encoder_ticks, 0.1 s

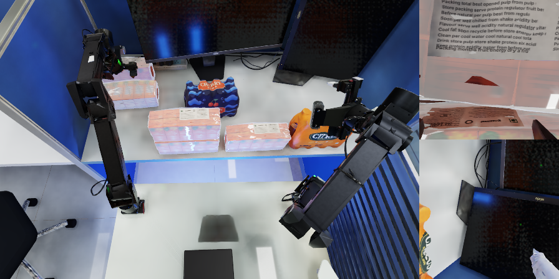R joints -46 41 67 -70 -48 -125, 211 -324 319, 85 15 -50, 50 8 86, 87. L joints 11 136 131 -64 2 6, 538 393 86, 31 3 -95, 8 -100 0, 84. Camera -181 38 828, 47 -2 -88, -3 -100 1
1525,2510,2814,1255,1506,627,87,2170,3592,3540,1325,2071,2113,84

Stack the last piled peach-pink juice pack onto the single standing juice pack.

1525,2510,2814,1255,1506,627,88,2170,3598,3517,1359,2070,2112,85
